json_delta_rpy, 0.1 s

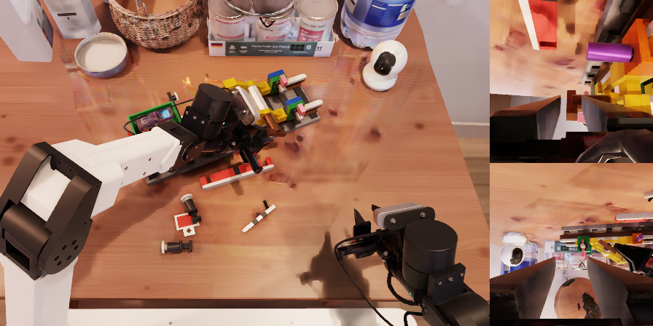R 238 -229 130, 79 20 -58, -25 97 0, 32. L 416 -58 75, 36 -73 -58, 89 45 -1, 22. Camera 3 -4 784, 45 -2 -90, 2 -100 3

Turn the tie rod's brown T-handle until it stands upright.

{"left": {"position": {"x": -0.4, "y": -0.1, "z": 0.8}, "rotation": {"roll": -3.4, "pitch": -1.7, "yaw": -0.2}, "grip": 0.25}}
